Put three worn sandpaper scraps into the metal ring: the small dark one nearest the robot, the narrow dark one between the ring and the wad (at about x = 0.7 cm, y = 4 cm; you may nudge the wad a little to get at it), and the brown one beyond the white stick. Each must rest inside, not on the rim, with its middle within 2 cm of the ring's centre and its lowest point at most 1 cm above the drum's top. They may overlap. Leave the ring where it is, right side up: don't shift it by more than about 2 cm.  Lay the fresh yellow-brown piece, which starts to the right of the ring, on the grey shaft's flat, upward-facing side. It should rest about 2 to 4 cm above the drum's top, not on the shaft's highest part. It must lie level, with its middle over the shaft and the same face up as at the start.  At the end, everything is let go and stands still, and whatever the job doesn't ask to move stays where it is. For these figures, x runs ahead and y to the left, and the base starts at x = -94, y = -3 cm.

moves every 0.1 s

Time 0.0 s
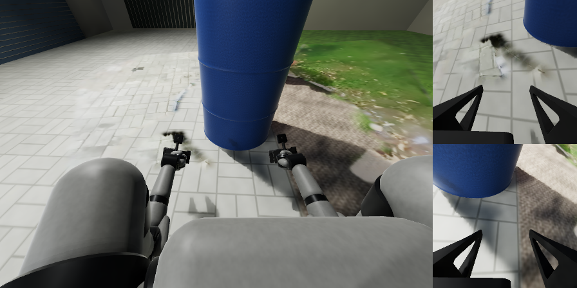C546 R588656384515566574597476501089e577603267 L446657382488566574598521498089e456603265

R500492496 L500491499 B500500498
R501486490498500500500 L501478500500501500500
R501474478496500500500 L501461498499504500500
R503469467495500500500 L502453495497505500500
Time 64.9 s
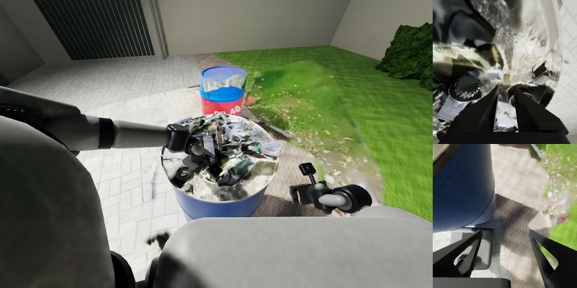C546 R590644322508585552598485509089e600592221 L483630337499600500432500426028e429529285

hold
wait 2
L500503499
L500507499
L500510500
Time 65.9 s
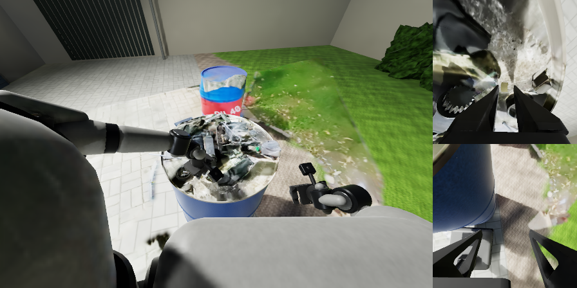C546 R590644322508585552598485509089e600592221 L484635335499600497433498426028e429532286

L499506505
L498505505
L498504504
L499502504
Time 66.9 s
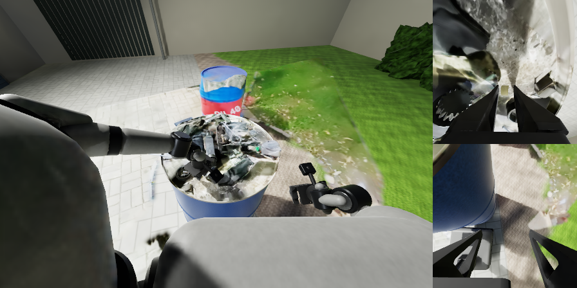C546 R590644322508585552598485509089e600592221 L484638335500600497433498426028e430533287

L499500505502501499481
L499500504502501499481
L497500504501500500492
L498500503
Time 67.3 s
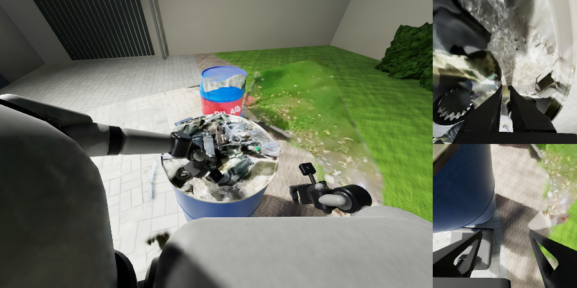C546 R590644322508585552598485509089e600592221 L484638335500600498433499426014e430533287

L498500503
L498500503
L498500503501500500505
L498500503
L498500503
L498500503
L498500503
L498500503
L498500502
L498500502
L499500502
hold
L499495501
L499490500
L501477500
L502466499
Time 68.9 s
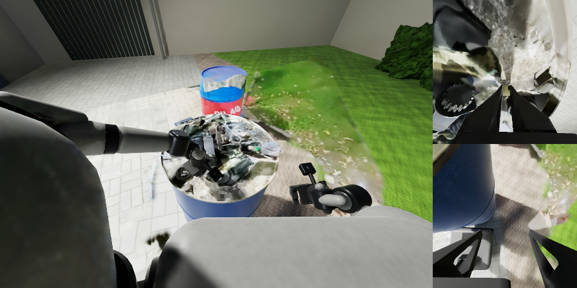C546 R590644322508585552598485509089e600592221 L483634336500600499433499426014e429531286

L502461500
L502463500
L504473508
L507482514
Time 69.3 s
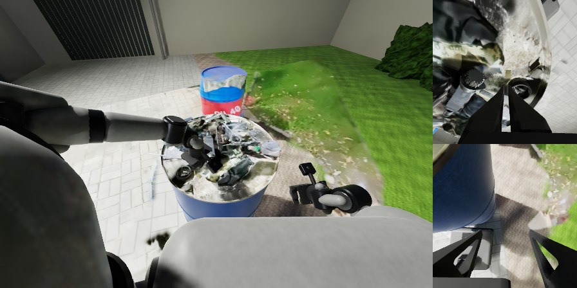C546 R590644322508585552598485509089e600592221 L483623338500600500433499426008e428525283

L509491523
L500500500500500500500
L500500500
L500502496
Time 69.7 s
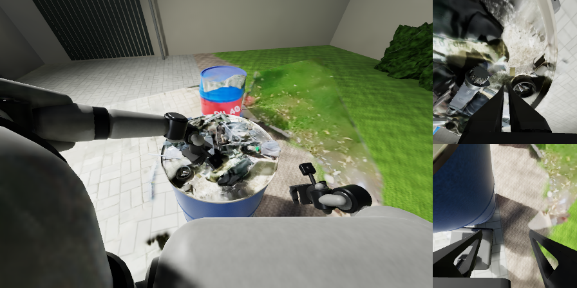C546 R590644322508585552598485509089e600592221 L482623341499600500433499425008e429525285

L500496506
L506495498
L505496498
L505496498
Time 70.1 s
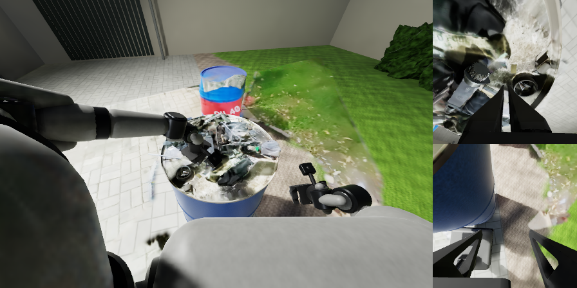C546 R590644322508585552598485509089e600592221 L482623342499600500434499425008e429526285

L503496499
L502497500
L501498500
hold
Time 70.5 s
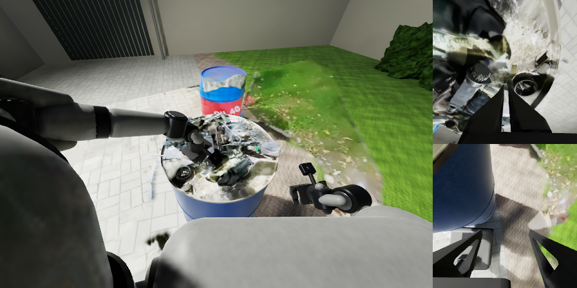C546 R590644322508585552598485509089e600592221 L483622342499600500433499426008e429525285

hold
L499503497500500500520
L499507495500500500520
L497515491499499500511
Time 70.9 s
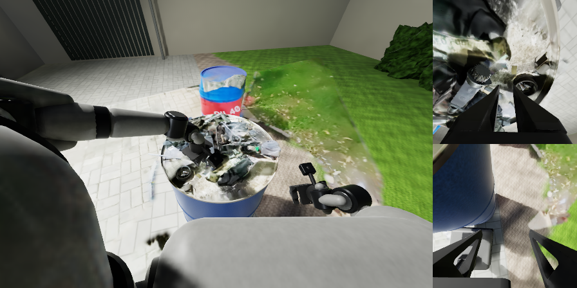C546 R590644322508585552598485509089e600592221 L483623342500600500433499426026e429526285

L495520488499498500500
L495520489
L496517493
L497514496
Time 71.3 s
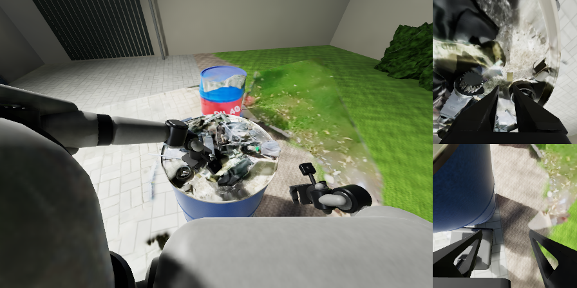C546 R590644322508585552598485509089e600592221 L482628338500600498433499426027e429528285

L496514496
L496513496500498500500
L496511498
L497510499
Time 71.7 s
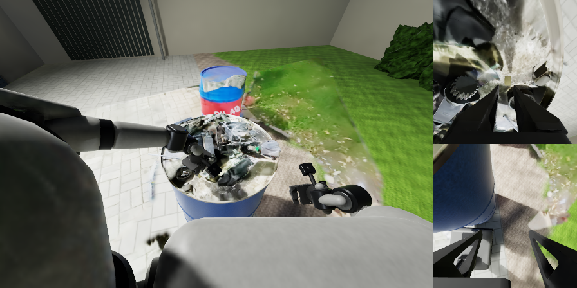C546 R590644322508585552598485509089e600592221 L482632337500600498434499425027e429530285

L497510499
L497511500
L497510500
L497507500
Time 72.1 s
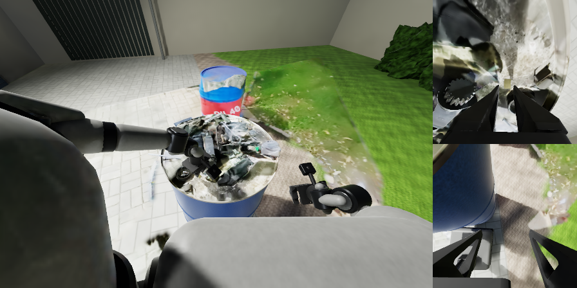C546 R590644322508585552598485509089e600592221 L482634337500600498434499425027e429531286

L498504500
L497504500
L497504500
L498503499
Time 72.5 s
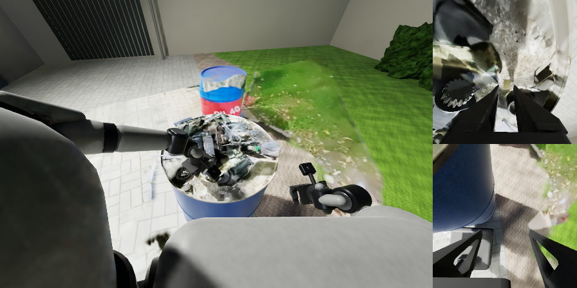C546 R590644322508585552598485509089e600592221 L481635337500600498434499425027e429531286

hold
hold
hold
L499502500
L499504500
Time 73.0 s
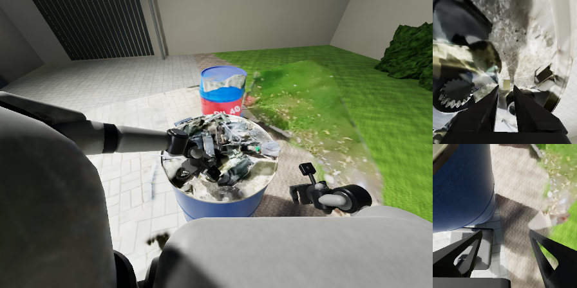C546 R590644322508585552598485509089e600592221 L481636337500600499435499424027e429532286

L499505500
L500504499
L501503499
L501502500
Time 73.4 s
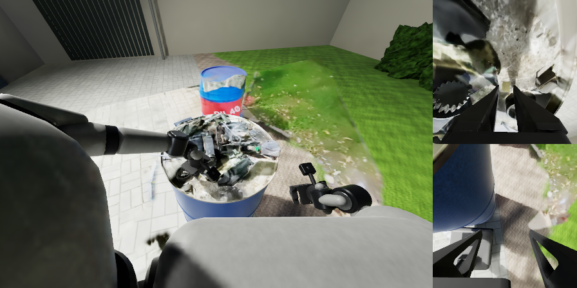C546 R590644322508585552598485509089e600592221 L481638337500600499435499424027e429533286

hold
hold
L501499500500500500483
L500499500500500500483
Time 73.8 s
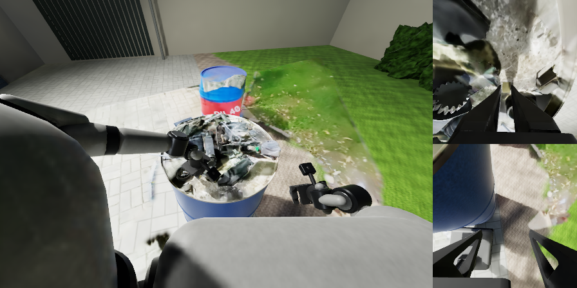C546 R590644322508585552598485509089e600592221 L481638337500600499435499424016e429533286

L500499500500500500491
hold
hold
hold
L500499500500500500506
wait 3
L500498500
L500497500
L500496500
L501495499
L502495499
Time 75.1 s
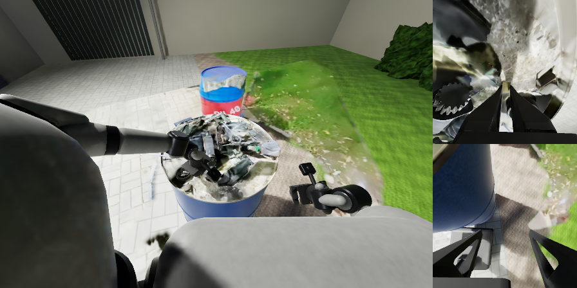C546 R590644322508585552598485509089e600592221 L482637336500600499434499425014e429533286

L500494500
L499495500
L499497500
L499498499
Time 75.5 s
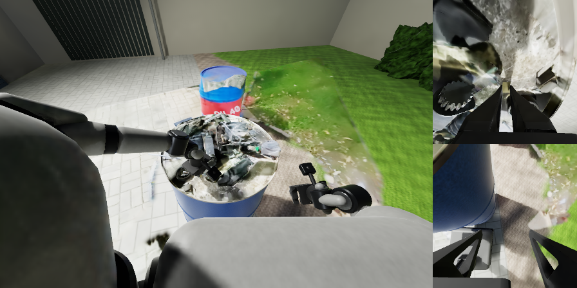C546 R590644322508585552598485509089e600592221 L482636337500600499434500425014e429532286

L499498499
L499498499
L499498499
hold
hold
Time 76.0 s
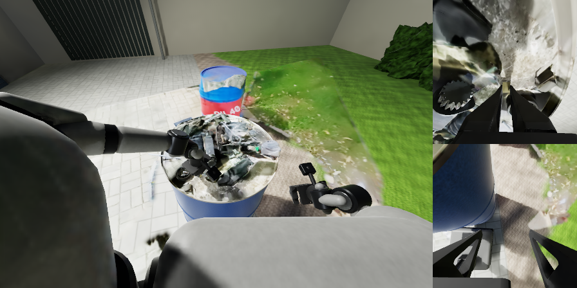C546 R590644322508585552598485509089e600592221 L481636337500600499434499425014e429532286

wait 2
L500495500
L500491500
L500481501
L499474501
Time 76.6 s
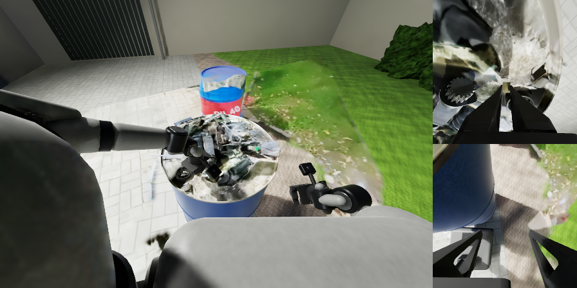C546 R590644322508585552598485509089e600592221 L482631336500600498434498425014e428529285

L499470502
L499471502
L503479511
L506487518
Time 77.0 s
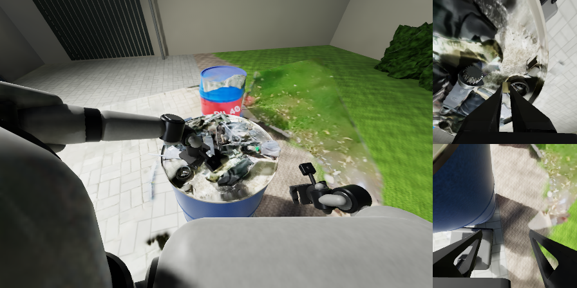C546 R590644322508585552598485509089e600592221 L481622338499600499435498424014e428524283

L509496526
L514500531
L513500526
L514504521
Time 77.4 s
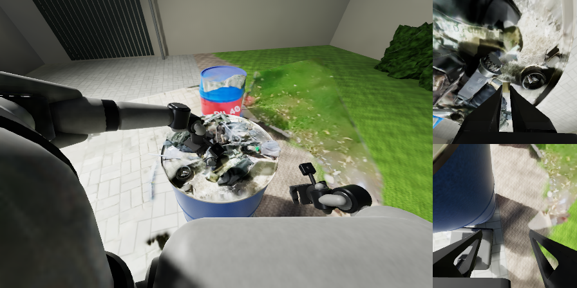C546 R590644322508585552598485509089e600592221 L484620351498600500435499424014e432527289

L514504527
L513503529
L515502528
L515503528
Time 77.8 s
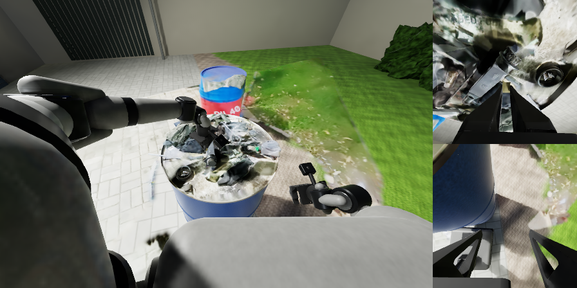C546 R590644322508585552598485509089e600592221 L488620361499600499436499423014e438531295

L513503525
L512505519
L509508516
L506507511
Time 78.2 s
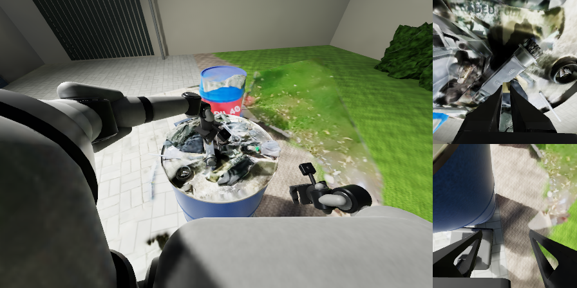C546 R590644322508585552598485509089e600592221 L491621371499600499436499423014e445536300

L505510504
L503512500
L501513499
L501511500
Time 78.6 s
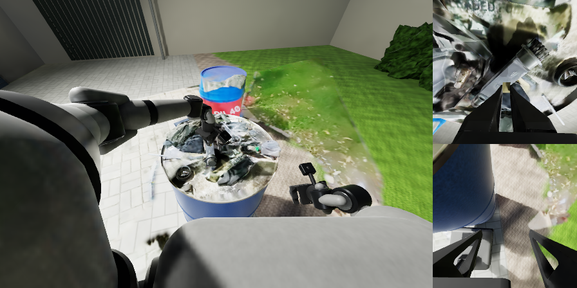C546 R590644322508585552598485509089e600592221 L492624371499600498436497424014e447538301

L502509502
L503509501
L503509501
L502509501
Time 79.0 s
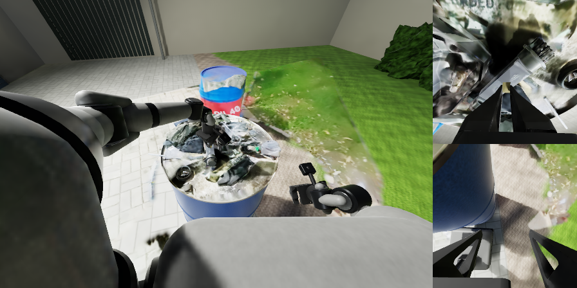C546 R590644322508585552598485509089e600592221 L492627371498600498436497424014e447539301

L502506501
L502503501
L502502502502501499516
L502502502502501499516
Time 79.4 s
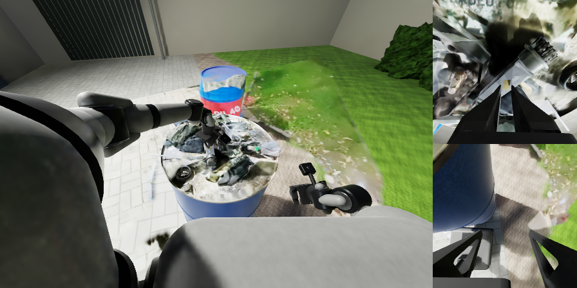C546 R590644322508585552598485509089e600592221 L492628372499600498435498424023e448540301

L501502501501501499511
L502501500
L502502500
hold
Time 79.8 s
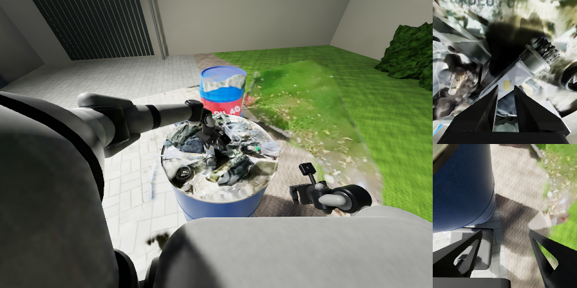C546 R590644322508585552598485509089e600592221 L492628372499600499435499424029e448540301

hold
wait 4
L500495500
L500491500
L500480499
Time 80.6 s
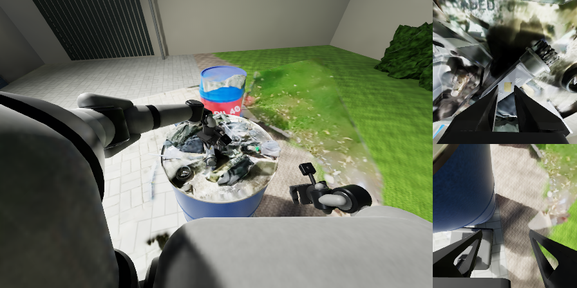C546 R590644322508585552598485509089e600592221 L493628371500600499434500425029e447539301

L498471500
L495462492500499502540
L494461483500499501540
L492472479499499501540
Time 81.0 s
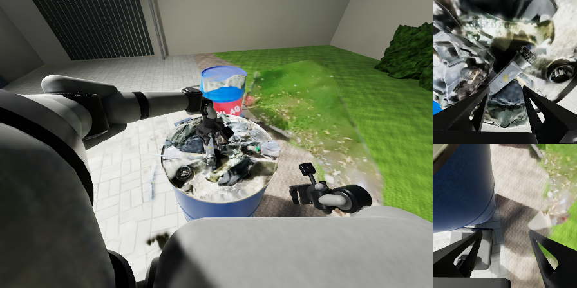C546 R590644322508585552598485509089e600592221 L494614367501600500433501426069e442532298

L489485482499498502525
L491491484499498502513
L494493486
L495492490
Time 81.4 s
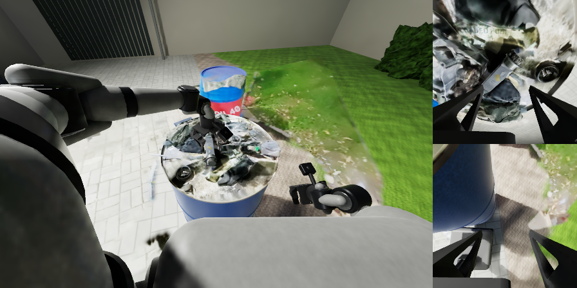C546 R590644322508585552598485509089e600592221 L492610361500600500433500425087e438527295

L495493492
L497496495
L497497495
L497498493
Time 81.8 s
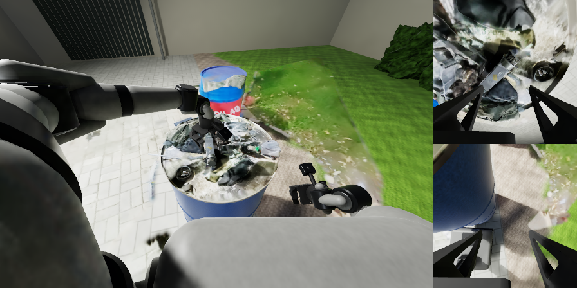C546 R590644322508585552598485509089e600592221 L492609360500600500433500425087e437526293

L497498492
L497497492
L497497495
L497498498
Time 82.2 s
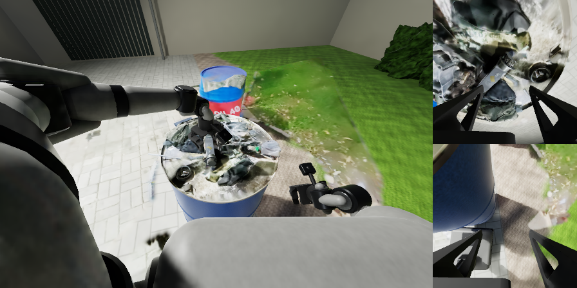C546 R590644322508585552598485509089e600592221 L491609357500600499433499425087e436525292

L498499500
hold
hold
hold
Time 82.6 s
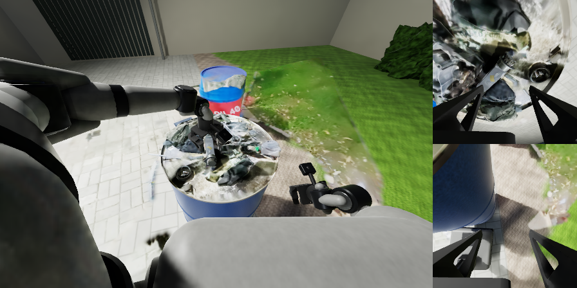C546 R590644322508585552598485509089e600592221 L491609357500600499434499425087e436524292

hold
hold
hold
hold
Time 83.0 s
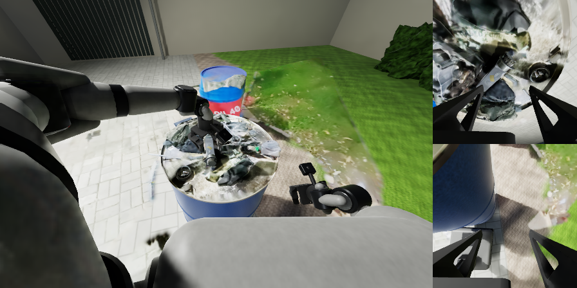C546 R590644322508585552598485509089e600592221 L491609357500600499434499425087e436524292

hold
hold
hold
hold
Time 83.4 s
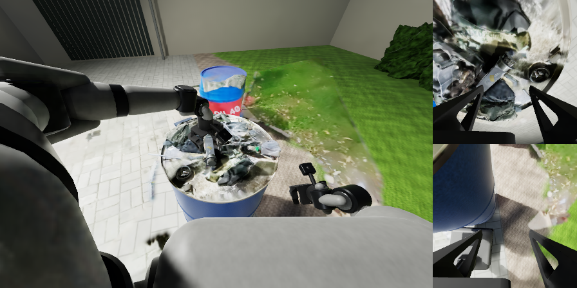C546 R590644322508585552598485509089e600592221 L491609357500600499434499425087e436524292

hold
hold
hold
hold
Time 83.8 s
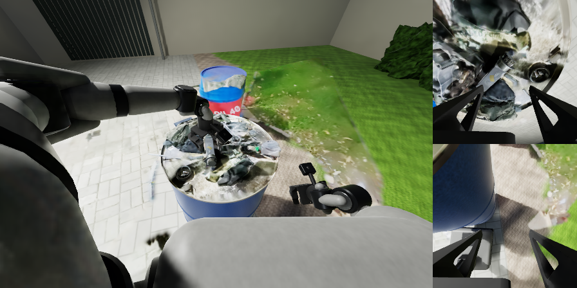C546 R590644322508585552598485509089e600592221 L491609357500600499434499425087e436524292

done
